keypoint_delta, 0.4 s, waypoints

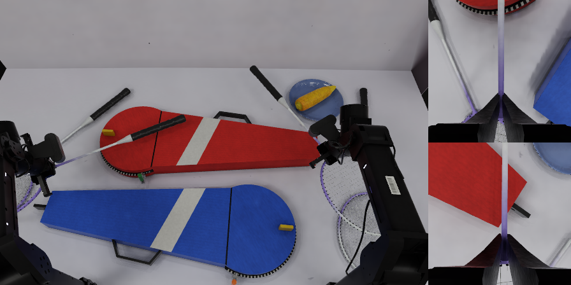R 329 764 437, 1 91 40, 85 -22 48, 7. L -447 759 383, 1 92 38, 41 34 -85, 7. Camera 880, 0 85 52, 100 0 0

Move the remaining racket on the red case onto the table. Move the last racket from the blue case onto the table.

R613503449558496506550499479 L384507586469496510464500490
